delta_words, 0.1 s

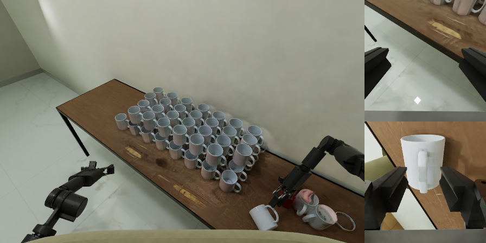R 422 810 323, -43 83 -36, 81 53 25, 40. L -401 766 490, 0 66 75, 100 0 1, 77. Base. Camera 934, 0 68 73, 100 0 0

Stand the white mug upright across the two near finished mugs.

R left 3 down 6 near 2 open 2 L tipaway 0 B500500500
